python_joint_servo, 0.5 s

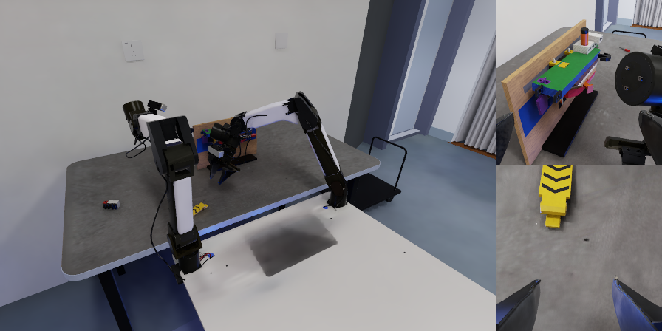R joints 48 116 94 -46 -23 -55, 277 86 85, -8 50 -86, 97 25 6, 48. L joints 4 80 70 -24 65 34, 361 168 288, 40 -87 -27, -91 -42 0, 87. Camera -577 430 666, 75 -43 -49, -50 -87 0
right.servo_j([0.833, 2.020, 1.649, -0.804, -0.396, -0.953])
right.gripper.move(0.048)
left.servo_j([0.063, 1.398, 1.216, -0.422, 1.128, 0.589])
left.gripper.move(0.087)

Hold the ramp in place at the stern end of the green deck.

right.servo_j([0.908, 2.085, 1.648, -0.711, -0.406, -0.843])
right.gripper.move(0.049)
left.gripper.move(0.088)
